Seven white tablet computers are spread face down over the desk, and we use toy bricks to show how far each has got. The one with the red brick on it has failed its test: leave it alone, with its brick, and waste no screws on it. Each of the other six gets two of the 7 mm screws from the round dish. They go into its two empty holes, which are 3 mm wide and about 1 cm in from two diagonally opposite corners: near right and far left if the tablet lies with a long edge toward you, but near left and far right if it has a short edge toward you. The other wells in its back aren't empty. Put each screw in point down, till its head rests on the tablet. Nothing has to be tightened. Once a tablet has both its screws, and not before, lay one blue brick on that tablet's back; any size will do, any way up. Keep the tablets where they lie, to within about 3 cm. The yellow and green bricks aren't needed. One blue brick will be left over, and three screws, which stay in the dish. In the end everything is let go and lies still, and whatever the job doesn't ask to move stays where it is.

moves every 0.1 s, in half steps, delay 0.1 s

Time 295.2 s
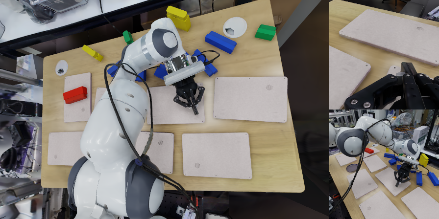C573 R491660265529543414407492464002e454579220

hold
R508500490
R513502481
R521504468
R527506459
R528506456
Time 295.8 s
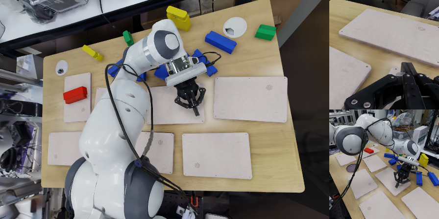C573 R493662262529543415407491464002e455575220

R526506457
R521508463
R516510471501500494498
R512510479501498494498
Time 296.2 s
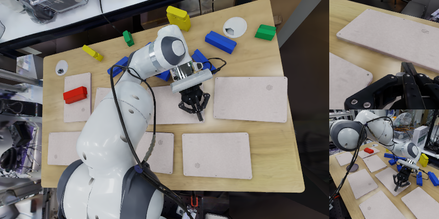C573 R496663258528543414407490465002e456571219

R511512485500498493498
R510512490500498493498
R508512494503498493498
R510510498503498493498
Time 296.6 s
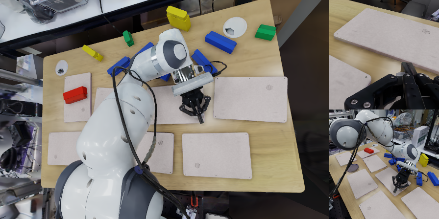C573 R496665256528543414407490465002e456570219

R509508499503498493498
R509506499500500493498
R509506499500500493498
R509508499500500493498
R509508499500500493498
R509510499501498494498
R509510499501498494498
R509512499501498494498
R509510499500500493498
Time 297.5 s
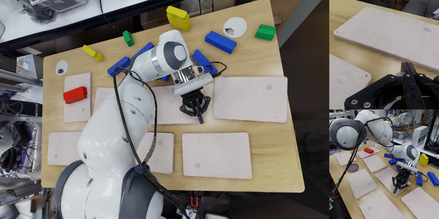C573 R496666256528544414407490465002e456570219

R509510499500500493498
R510510500500500493498
R510512500501500494498
R510512500
R508510501
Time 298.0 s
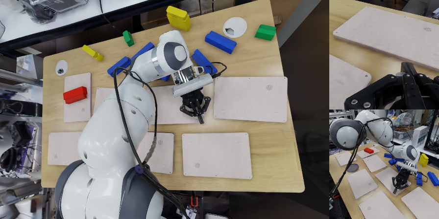C573 R496666256528544414407491465002e456570219

R508508501
R508508501
R508506501
R507506503
